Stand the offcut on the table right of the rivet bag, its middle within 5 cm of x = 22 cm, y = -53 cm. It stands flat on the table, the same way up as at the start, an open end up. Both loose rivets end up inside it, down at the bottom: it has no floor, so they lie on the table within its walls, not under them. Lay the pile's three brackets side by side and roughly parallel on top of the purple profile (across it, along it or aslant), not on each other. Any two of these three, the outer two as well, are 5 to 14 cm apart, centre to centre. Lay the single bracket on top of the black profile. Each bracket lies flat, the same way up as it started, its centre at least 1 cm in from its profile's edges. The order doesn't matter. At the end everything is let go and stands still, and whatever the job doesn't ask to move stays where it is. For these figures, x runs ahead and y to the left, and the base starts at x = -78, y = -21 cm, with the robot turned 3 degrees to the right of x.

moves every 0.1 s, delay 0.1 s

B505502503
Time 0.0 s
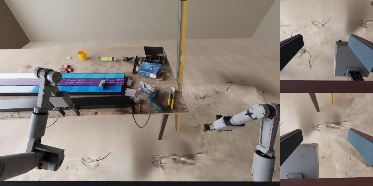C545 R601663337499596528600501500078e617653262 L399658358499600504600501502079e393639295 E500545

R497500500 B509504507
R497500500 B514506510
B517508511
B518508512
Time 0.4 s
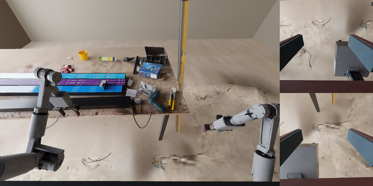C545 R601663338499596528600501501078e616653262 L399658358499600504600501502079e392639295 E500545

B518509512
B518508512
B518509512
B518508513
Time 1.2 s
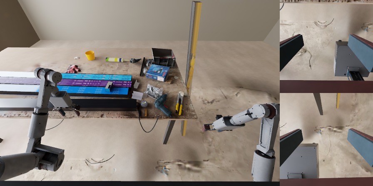C545 R601660338498596528600501502078e618650263 L399655357499600504600501503079e393636294 E500545

B518509512
B518508512
B517508512
B517508513
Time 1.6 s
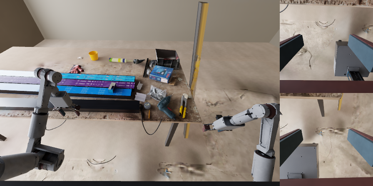C545 R600660335499596528600501500078e615650259 L398655357499600504600501501079e392636294 E500545

B517508513
B518509513
B518509513
B518509512
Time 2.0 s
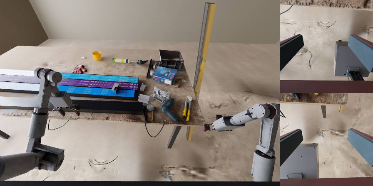C545 R599659340499596528600501500078e614649264 L397654361499600504600501501079e391635298 E500545

B518509513
B518508513
B518508513
B518508513
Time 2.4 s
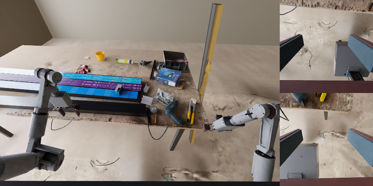C545 R598663334499596528600501500078e614652258 L397658355499600504600501501079e390639292 E500545

B518508512
B518508512
B518508512
B518508512
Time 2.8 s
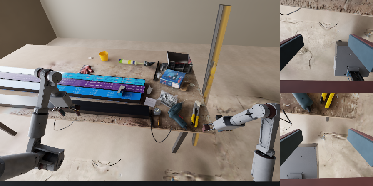C545 R599659335498596528600501501078e615649259 L397654355499600504600501502079e391635292 E500545

B518509513
B518509513
B518509513
B518508513
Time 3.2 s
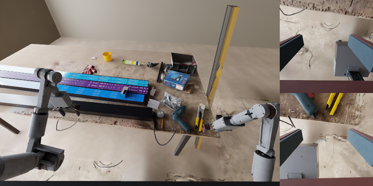C545 R599662336498596528600501501078e615652261 L397657356499600504600501502079e391638293 E500545

B518508512
B518508512
B518508512
B518508513
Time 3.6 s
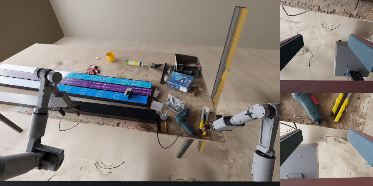C545 R600660335499596528600501500078e615650259 L398655356499600504600501501079e392636293 E500545

B518508513
B518508513
B518508513
B518508513
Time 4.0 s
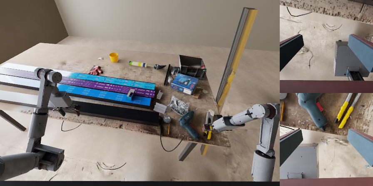C545 R599661333498596528600501501078e615651258 L397656352499600504600501502079e391637289 E500545

B518508512
B518509512
B518509512
B518509513
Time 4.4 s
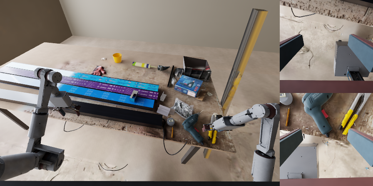C546 R600664331498596528600501501078e616653255 L398658351499600504600501502079e392640288 E500545

B518508513
B518508513
B518508513
B518508513
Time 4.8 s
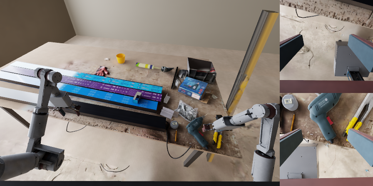C546 R601662335498596528600501501078e617652259 L399657355499600504600501502079e393639292 E500545

B518508512
B518508512
B518508513
B518508513
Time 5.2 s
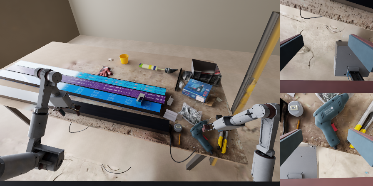C545 R600661335498596528600501501078e615650260 L398655356499600504600501502079e392637293 E500545

B518508513
B518508512
B518508512
B518508513
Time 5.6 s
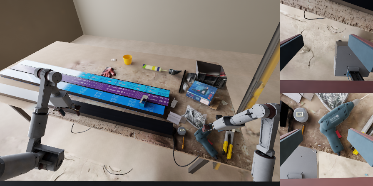C545 R599662335498596528600501501078e615651259 L397656355499600504600501502079e391638292 E500545

B518508513
B518508513
B518508513
B518508512
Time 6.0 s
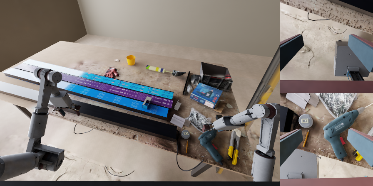C545 R601661335499596528600501500078e617650259 L399655355499600504600501502079e393637292 E500545

B518508512
B518508512
B518508513
B518508513
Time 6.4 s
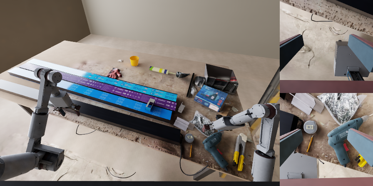C545 R600661336498596528600501501078e616650261 L398655356499600504600501502079e392637293 E500545

B518508513
B518508513
B518508513
B518508513
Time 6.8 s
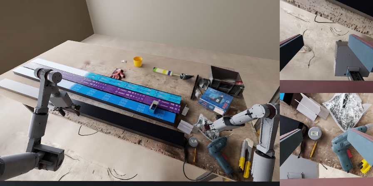C545 R599661334499596528600501500078e614651258 L397656356499600504600501501079e391637293 E500545

B518508512
B518508512
B518508512
B518508512
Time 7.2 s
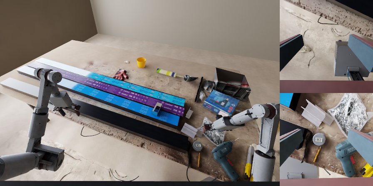C545 R599660335499596528600501500078e614650259 L397655356499600504600501501079e391636293 E500545

B514506509
B509504506
B505502503
hold
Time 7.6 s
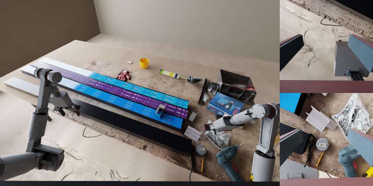C545 R600661334499596528600501500078e616650258 L398655355499600504600501501079e392637292 E500545

hold
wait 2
R498501503500501501500e498500502
R491505513499505503500e490500509
R481510527498509505500e480499519
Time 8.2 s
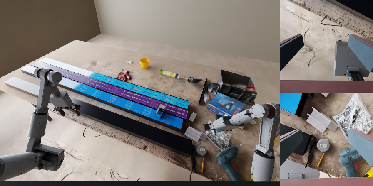C545 R599661335498596528600503498078e614650260 L399655355499600504600501501079e392637292 E500545

R470514539496511506500e470497528
R460517546495513507500e462494534
R450517550495514506500e457490537
R442517550495514504500e453486538
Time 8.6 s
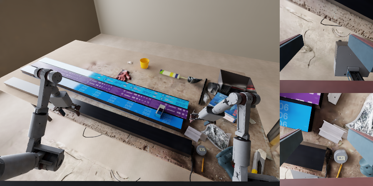C545 R589667350495597524598510482078e604649269 L399655355499600504600501501079e392637292 E500545

R436515549495512502500e450481538
R433512544495511499500e450477537
R434508539497509497500e451474533
R438504533499507495500e455474528
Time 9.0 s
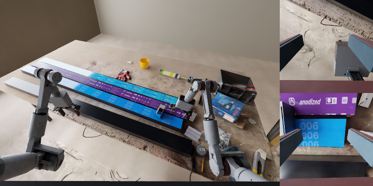C545 R561674372498598517591509459078e582640286 L399655355499600504600501501079e392637292 E500545

R446501525500506494500e460474523
R456498519501504493500e467477517
R467497513501502494500e476482512
R480497508501501497500e486489507
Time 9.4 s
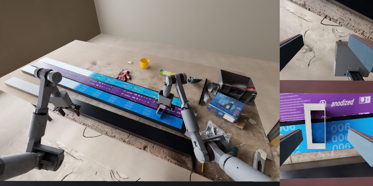C545 R541675383508598517587501451078e567631295 L398655355499600504600501501079e392637292 E500545

R492499503e495496502
hold
hold
hold
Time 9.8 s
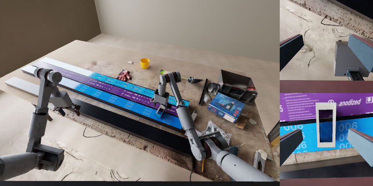C545 R538675384510598518587500451078e564629296 L399655355499600504600501501079e392637292 E500545

hold
R502505501500500500484
R503509503500500500484
R504510504500500500488
R503507502e512501504
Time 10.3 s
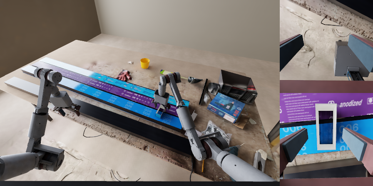C545 R538677385510598518587500451062e565629296 L399655355499600504600501501079e392637292 E500545

R502507501500500500492e513501505
R504508502500500499492
R502508501500500500494
R501507501
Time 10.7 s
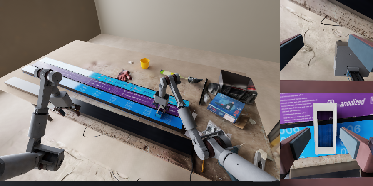C545 R539680386510598518587500451055e568630297 L399655355499600504600501501079e392637292 E500545

R501507501
R501506501e508500504
R501505501e510500505
R503505501
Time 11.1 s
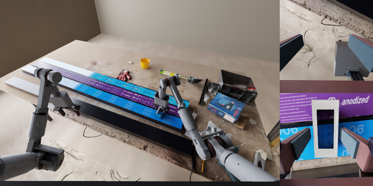C545 R539683386510598518587501451054e569630297 L399655355499600504600501501079e392637292 E500545

R501503501
R500501500500500500460
R500500500500500500460
R500500500500500500460
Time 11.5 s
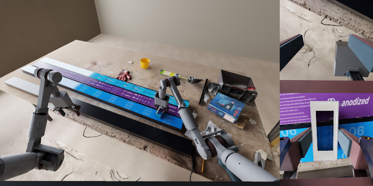C545 R540684386510598518587500451043e571630298 L399655355499600504600501501079e392637292 E500545

R500500500500500500460
R501500500500500500460
R500500500500500500460
R500494500
R500488500
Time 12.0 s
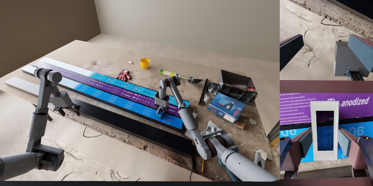C545 R540684386510598518587500451042e571630298 L399655355499600504600501501079e392637292 E500545

R500488500
R500494501e506497506
Re506498505
R502500501
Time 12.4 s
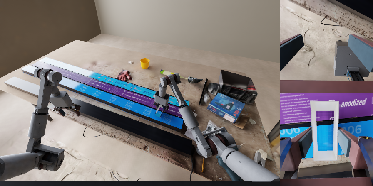C545 R539680386509598518587501451042e572629299 L399655355499600504600501501079e392637292 E500545

hold
hold
hold
hold
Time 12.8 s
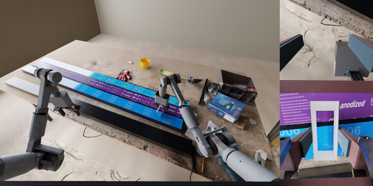C545 R540680386510598518587500451042e573629300 L399655355499600504600501501079e392637292 E500545

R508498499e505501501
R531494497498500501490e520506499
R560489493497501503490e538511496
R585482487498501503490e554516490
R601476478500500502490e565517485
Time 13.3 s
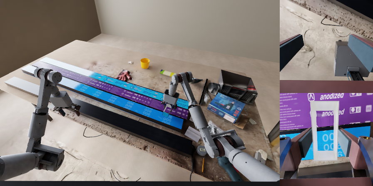C545 R557676384507599515587501451042e584632298 L399655355499600504600501501079e392637292 E500545

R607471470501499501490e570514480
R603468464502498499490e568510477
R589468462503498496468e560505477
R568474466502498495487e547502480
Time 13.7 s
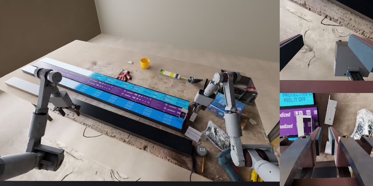C545 R598663370506598517589502454006e609637291 L399655355499600504600501501079e392637292 E500545

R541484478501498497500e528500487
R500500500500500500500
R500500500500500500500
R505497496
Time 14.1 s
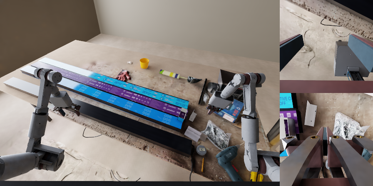C545 R610658363509598518590500456000e619637286 L398655355499600504600501502079e392637292 E500545

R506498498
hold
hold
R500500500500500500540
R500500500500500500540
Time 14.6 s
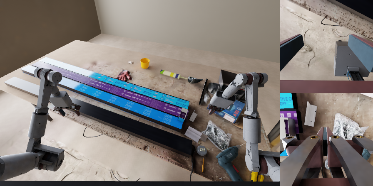C545 R612657363509598518590500456003e620637286 L399655355499600504600501501079e392637292 E500545

R500500500500500500540
R500500500500500500531
R500500500500500500518
R500500500500500500509
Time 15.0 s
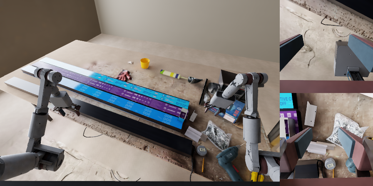C545 R612657363509598518590500456052e620637286 L399655355499600504600501501079e392637292 E500545

hold
hold
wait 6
R491506505e491502501
R468520518500503501500e468506505
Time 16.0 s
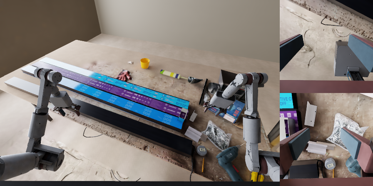C545 R611658363509598519590500456056e618637286 L399655355499600504600501501079e392637292 E500545

R440534528500504502500e442508507
R421538528499502501500e429506506
R421533520499500500500e433502503
R444521511e454500500
